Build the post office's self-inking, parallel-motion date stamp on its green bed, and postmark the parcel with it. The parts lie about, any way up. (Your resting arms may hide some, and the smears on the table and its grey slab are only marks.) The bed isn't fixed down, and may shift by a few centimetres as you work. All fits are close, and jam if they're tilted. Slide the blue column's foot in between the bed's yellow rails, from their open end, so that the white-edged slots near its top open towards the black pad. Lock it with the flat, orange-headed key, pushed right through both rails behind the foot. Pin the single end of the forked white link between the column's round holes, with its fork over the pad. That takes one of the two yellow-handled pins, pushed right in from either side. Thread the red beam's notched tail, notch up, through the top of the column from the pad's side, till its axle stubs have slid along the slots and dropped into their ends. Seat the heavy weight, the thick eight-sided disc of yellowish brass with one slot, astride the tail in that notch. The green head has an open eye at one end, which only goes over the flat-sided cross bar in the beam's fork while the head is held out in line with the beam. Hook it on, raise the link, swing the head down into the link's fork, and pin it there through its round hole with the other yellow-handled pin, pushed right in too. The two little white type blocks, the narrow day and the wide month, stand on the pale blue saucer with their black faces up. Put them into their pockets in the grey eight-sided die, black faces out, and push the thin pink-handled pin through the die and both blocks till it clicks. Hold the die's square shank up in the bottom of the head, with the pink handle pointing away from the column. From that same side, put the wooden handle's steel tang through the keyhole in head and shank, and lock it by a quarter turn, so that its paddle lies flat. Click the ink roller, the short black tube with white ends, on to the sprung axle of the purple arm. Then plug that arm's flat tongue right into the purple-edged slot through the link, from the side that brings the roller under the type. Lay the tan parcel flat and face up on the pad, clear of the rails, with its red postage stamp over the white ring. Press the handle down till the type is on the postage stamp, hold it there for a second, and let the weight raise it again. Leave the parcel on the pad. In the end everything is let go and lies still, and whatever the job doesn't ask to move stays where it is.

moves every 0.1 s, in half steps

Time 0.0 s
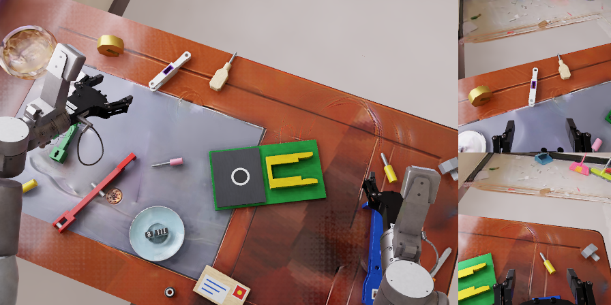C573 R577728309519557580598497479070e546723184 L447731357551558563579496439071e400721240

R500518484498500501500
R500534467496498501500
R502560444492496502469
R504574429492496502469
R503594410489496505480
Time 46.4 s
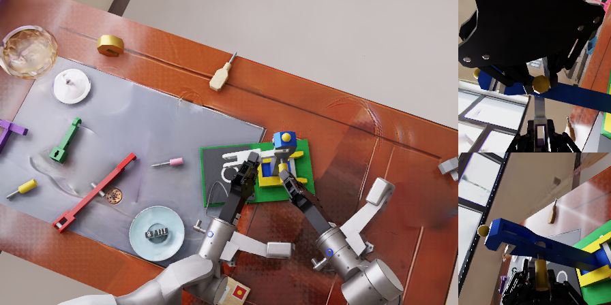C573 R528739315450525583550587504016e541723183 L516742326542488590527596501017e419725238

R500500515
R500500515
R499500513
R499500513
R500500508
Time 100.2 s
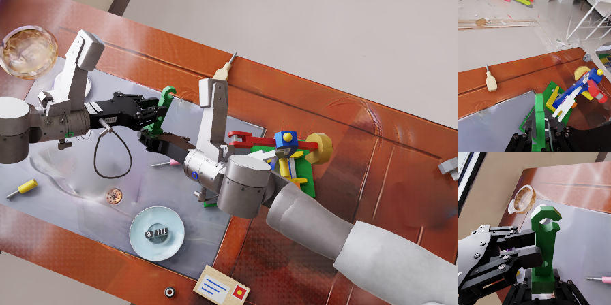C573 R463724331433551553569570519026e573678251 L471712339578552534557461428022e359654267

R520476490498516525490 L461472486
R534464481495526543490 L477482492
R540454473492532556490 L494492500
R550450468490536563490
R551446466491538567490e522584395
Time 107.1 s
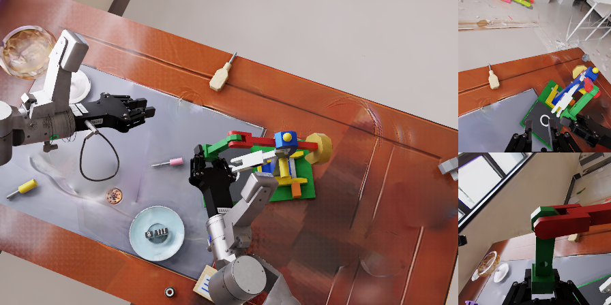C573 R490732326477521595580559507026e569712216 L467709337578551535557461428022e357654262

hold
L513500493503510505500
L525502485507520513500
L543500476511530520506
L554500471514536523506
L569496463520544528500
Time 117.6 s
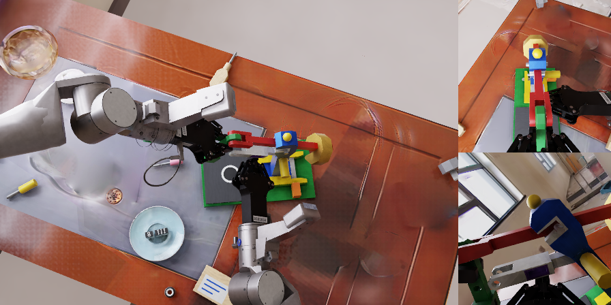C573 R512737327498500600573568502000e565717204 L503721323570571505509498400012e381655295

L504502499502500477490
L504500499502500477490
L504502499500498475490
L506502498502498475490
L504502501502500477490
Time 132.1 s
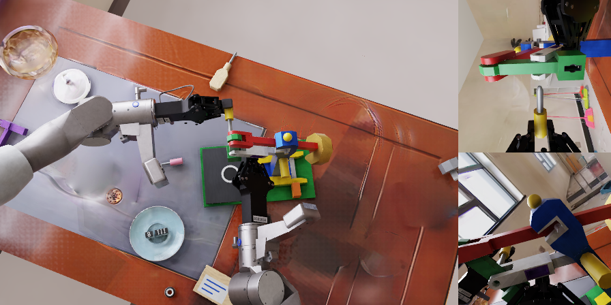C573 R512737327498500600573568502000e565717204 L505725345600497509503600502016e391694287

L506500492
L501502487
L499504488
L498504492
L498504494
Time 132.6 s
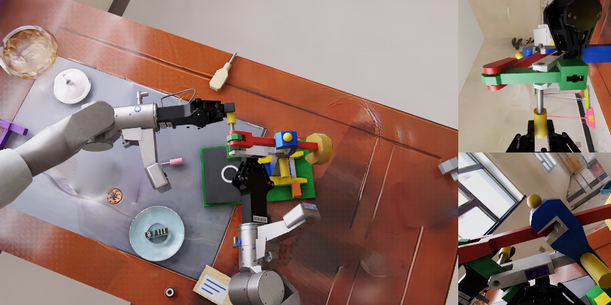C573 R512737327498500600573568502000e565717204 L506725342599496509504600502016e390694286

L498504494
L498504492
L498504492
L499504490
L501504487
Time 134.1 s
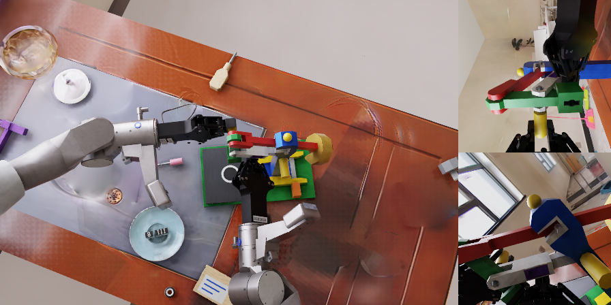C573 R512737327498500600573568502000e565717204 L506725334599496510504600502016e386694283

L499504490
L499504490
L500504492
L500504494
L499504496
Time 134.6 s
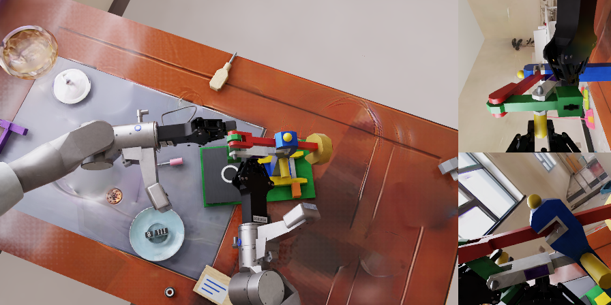C573 R512737327498500600573568502000e565717204 L506725333599496510504600502016e385694282

L499504496
L499502496
L499502496
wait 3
L499502498500500500514
L500502500500500500508
L500502500500500500505
hold
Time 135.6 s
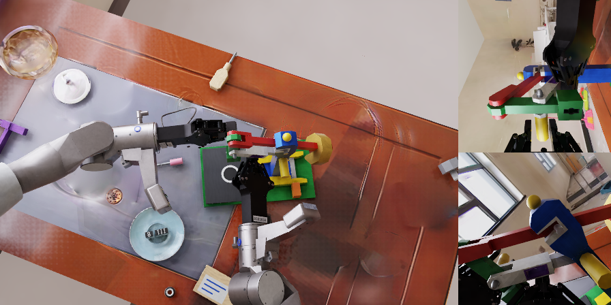C573 R512737327498500600573568502000e565717204 L506725333599496510504600501024e384693282

hold
hold
R499508490 L483502498
R499514482 L466502497
R499514459 L447508493497498503500
R501508440 L442508491494496502500
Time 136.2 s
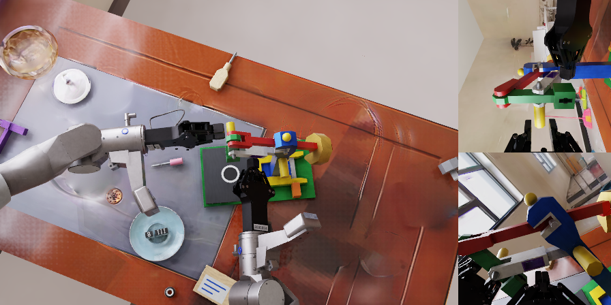C573 R513738321498499600573568502000e567716200 L499726332599497511503600500024e380690279

R502504421500498500538 L443522472471488508504
R504500412499496498538 L449536456450480513500
R525504408509476481528 L447548433438476516500
R546502409520458468509 L443554426432472518500
R572516450522454457500e587420471 L441556418428474519500
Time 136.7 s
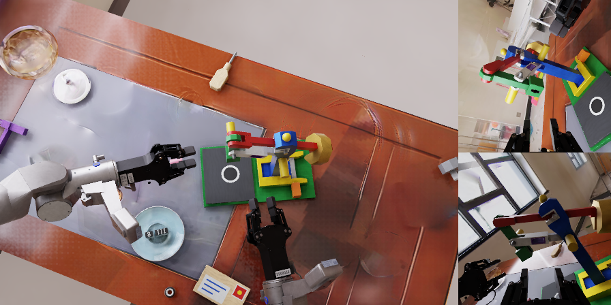C573 R518737300475490596579555527036e581706189 L484737320594519529498587451027e366678270

R572516491525450454500e562438500 L442554420428474517500
R581514516525452452500 L440552423430472518500
R581514524524454450500 L442554422430472518500
R580510528524454448500 L442552422430474518500
R580512530521454447500 L443550424430474518500
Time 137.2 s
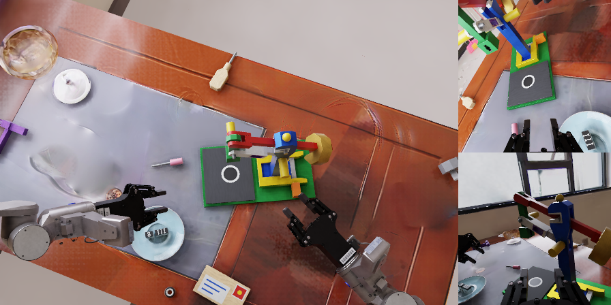C573 R534741301429493570569511571036e592695195 L469751302579554529508538408027e359662265

R580510530521456445500 L448542435438476516500
R577508533518458443500 L454538442446478514500
R575508534516460442500 L463530456457482511500
R575506534515462440500 L472522466467488509500
R573506532510468437500 L485510483485494504500
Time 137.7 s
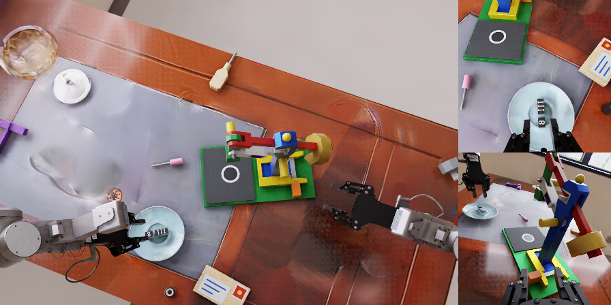C573 R552746306412530538530472591036e594688212 L459759290569571516522500402027e358655264

R571504533508474436500 L495502497
R570504529506476436500
R569506527505476434500
R567506528505476434500
R563502529506476436500
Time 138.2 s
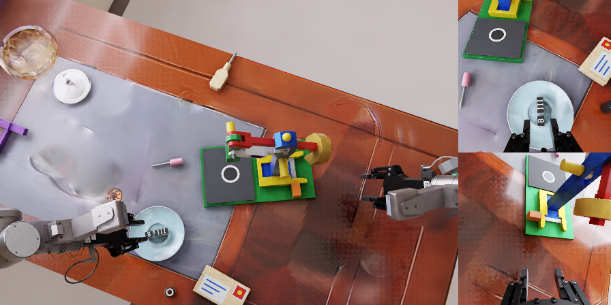C573 R571750311439576522488464592036e597677222 L459759290569571516522500402027e358655264

R563504527506478436500
R562506525505478434500
R560508523505486434500
R558508524506492436500
R559510520506498438500e503474510
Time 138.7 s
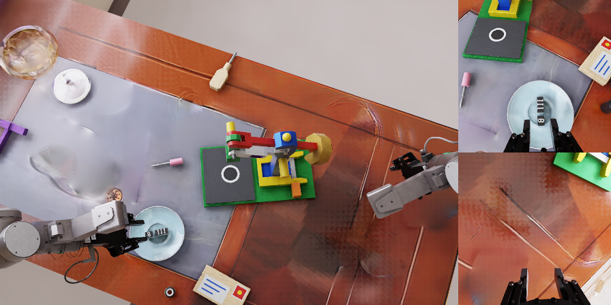C573 R590754317492598521458478588036e597670226 L459759290569571516522500402027e358655264

R557510520506502438500e498480515
R557510518506504436500
R553512519508508438500
R550514518509510442500
R547518514510512444500
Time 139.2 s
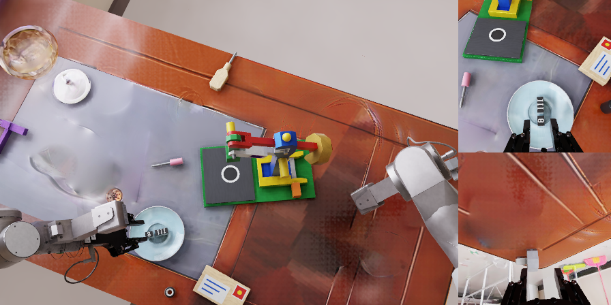C573 R608755322549583527459495591036e594669232 L459759290569571516522500402027e358655264

R538520511507510455500
R529520507503508466500
R516510504504504482500
R499508498e494496510
Re498492507
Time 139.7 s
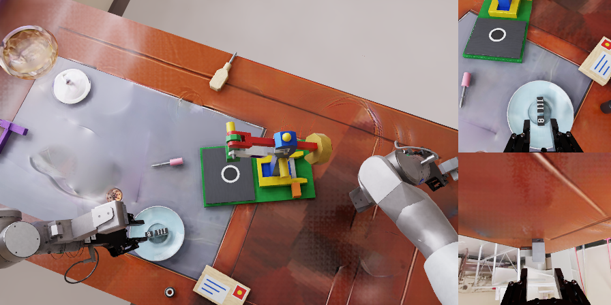C573 R613758323565571526463500593036e589672238 L459759290569571516522500402027e358655264

hold
R497498503
hold
hold
hold
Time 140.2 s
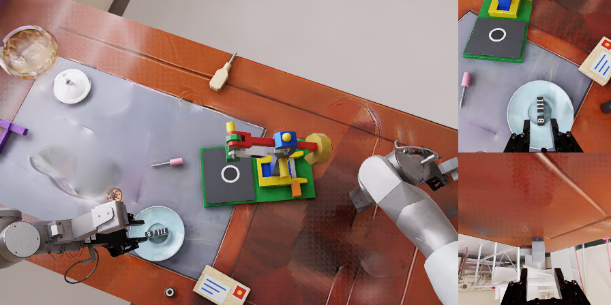C573 R613758324565571527463500593036e589672238 L459759290569571516522500402027e358656264

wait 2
R511512503498502499500 L513512501
R520522507496504499500 L523524502
R524528506496506499500 L530530504500502500500
R522526505 L531530506
R518522504 L526522505
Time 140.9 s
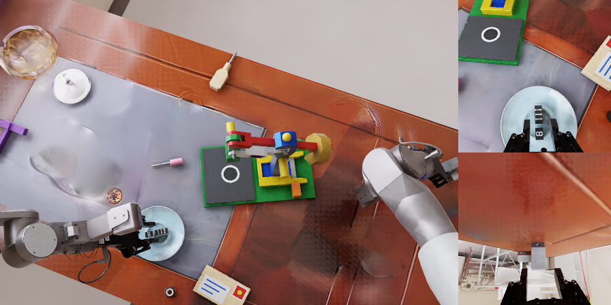C573 R617762326567571524465501594036e586675241 L464766290569571515521500402027e359665266

R517520502 L522518506
R517520502 L519518507
R517520502 L519518507
R512516499 L514512505
R506510498 L509506504
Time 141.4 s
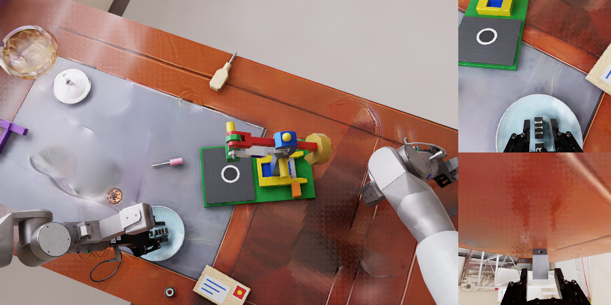C573 R621766327567571524465502594036e584677242 L468769291569571515521500402027e361671266

R502506499498500501472e496496507 L503504503500500500473
R502504499500500500472e496494507 L501502504500500500473
R504498501499500498482 L501500502500500500486
R504498499499500498487 L502500501500500500490
R502498499500500500487 L502500501500500500490
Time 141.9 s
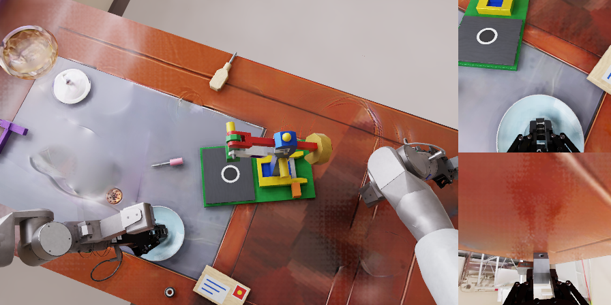C573 R621767327567571523465502594021e583676243 L469770291569571515521500402011e361671266

R502498499500500500487 L502500501500500500490
hold
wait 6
R500480500 L500480500
R500462500 L500460500
R480452495502496508490 L510438499499504496490
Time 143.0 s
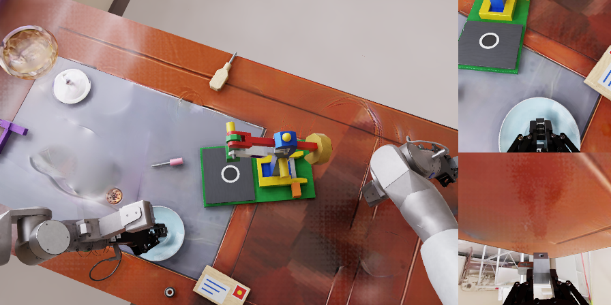C573 R620762326566572523465502594021e586673241 L469765291569571514521499402011e360668266

R457452485505490517490 L518426497497508495490
R421466469508480531490 L538408494492514492490
R398478459509474541490 L553394490489520489490
R383484450510472545490 L567384486490528484490
R379480449510472547490 L572384483487534481490
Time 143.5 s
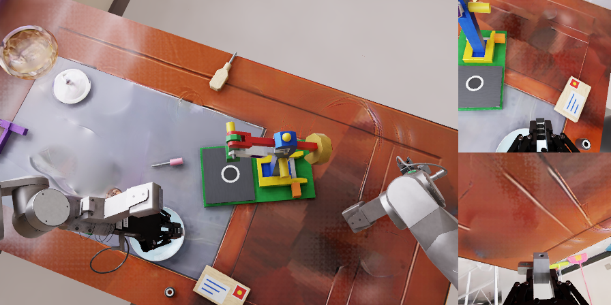C573 R596755317533586539449481584021e600665222 L481741286576565492502486401011e360664268

R378482445510472547490 L574406476484540479490
R382480446510474547490 L569430471484544479490
R381484443508472547490 L553464474487538483490
R381484443508472547490 L538488480491530488490e540566527
R381486443508474547490 L518500489495516495490e523542510
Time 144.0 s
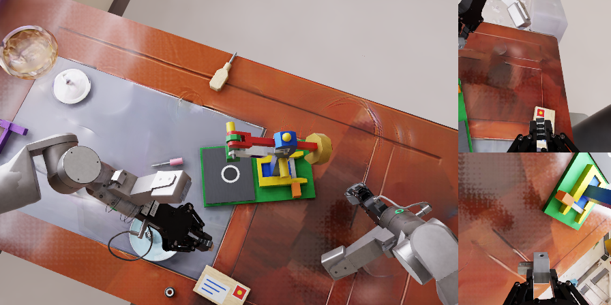C573 R563750304483585550444449566021e605663203 L494729278576551459467476409011e368677275

R381488443508474547490 L508500500
R381488443508472545490
R381490441506472546490
R381490441506472546490e496526485
R381490441508472545490e493534496
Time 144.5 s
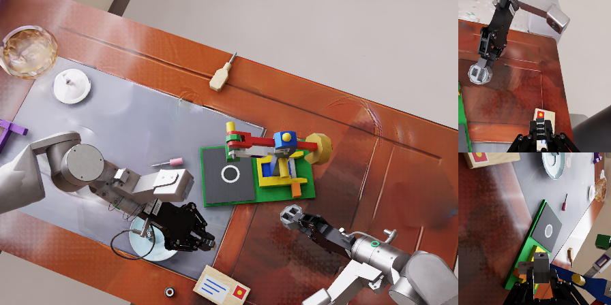C573 R531744291437562546457422546021e605666197 L494729278576550458467475409011e369679276

R381490443507474548490
R379492441507472548490
R391494446505474542490
R400496450503476536490
R422496463503482528490
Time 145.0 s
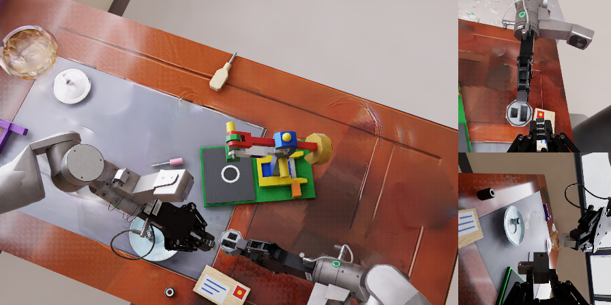C573 R504740278410530532481407532021e602676203 L494729278576551458466475409011e369679276

R440500470502486522490
R469502485501494512490
R490504494
R498502499
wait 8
L501504498
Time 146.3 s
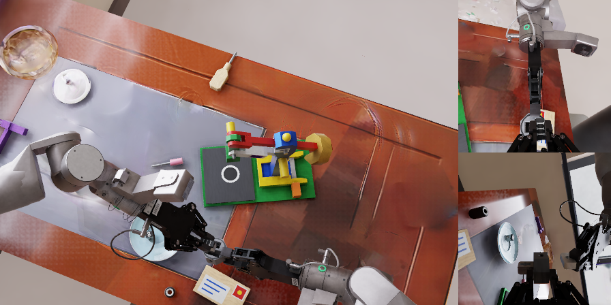C573 R498740276407523528486406530021e600679206 L494729278576551458466475409011e369679276

L505510497
L505510497
L506510498502500501490
L506512498
L506510498
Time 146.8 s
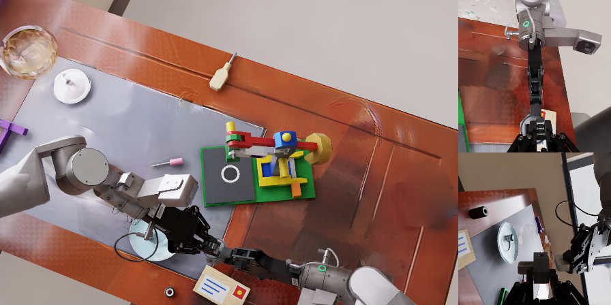C573 R498740276407523528486406530021e600679206 L496731277575552459466476409011e370680276

L503510497
L501512498
L501510498
L502508499
L502508499
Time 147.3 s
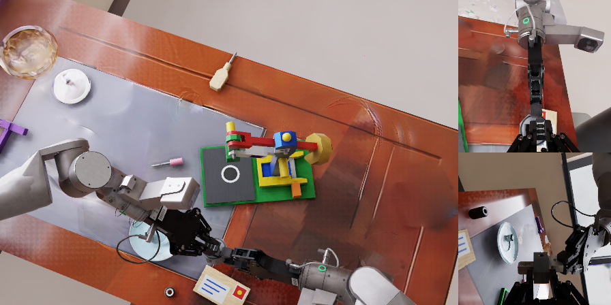C573 R498740276407523528486406530021e600679206 L496733277575552459466476409011e371681276

L499508498
L499506498
L500506500
L502510499
L501512498
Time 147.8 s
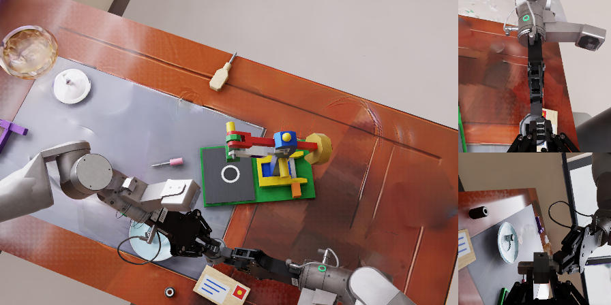C573 R498740276407523528486406530021e600679206 L496735277575551459466476409011e371682276

L501512496
L500500500
L500500500
hold
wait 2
L500504500501502502490
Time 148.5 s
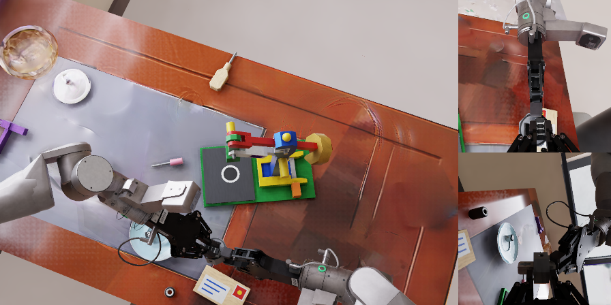C573 R498740276407522528486406530021e600679206 L496736276575552459466476409011e371682276

L502508499503504505490
L502504499
hold
hold
hold
L500502500500500500514
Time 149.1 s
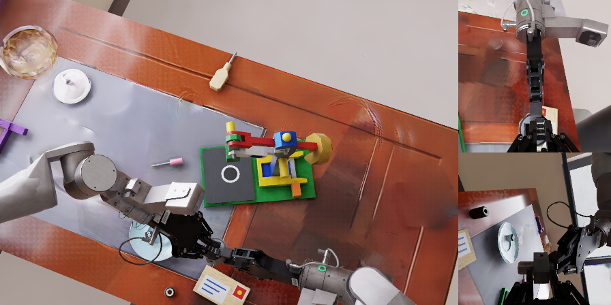C573 R498740276407523528486406530021e600679206 L496736276573554458465477409012e372683277

L500502500500500500508
L500502500498500501505
hold
hold
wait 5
L484490508
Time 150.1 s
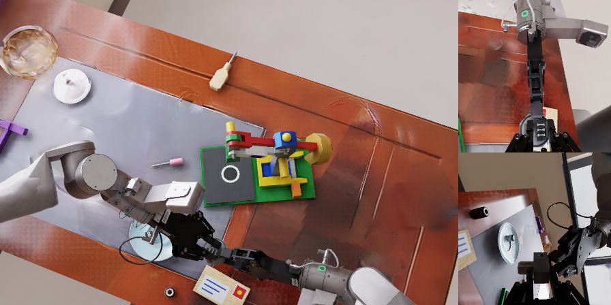C573 R498740275407523528486406530021e600679206 L496736276573553458465476409019e372682277

L469480516
L459476525508508498500
R501506498 L459474525511516495500
R501506498 L463496524525538493509
R501506498 L468516519537558490509
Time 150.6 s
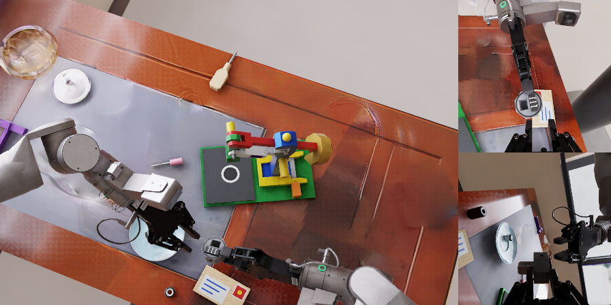C573 R498739276407522528487406530021e600679206 L485735280564558449445488417024e370678278

R501506498 L476520517538568486506
L474522517540572485500
L474524517542574487500
L474524517542576487500
L474522517542576485500e541448562
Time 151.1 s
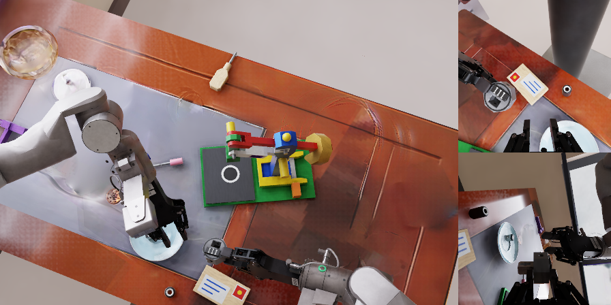C573 R498740276407522528486406530021e600679206 L477742282532573439406519473027e382681288

L466524519544576488500
L467524517543576489500
L470524512542576487500
L472524512542578487500
L473522507540578487500
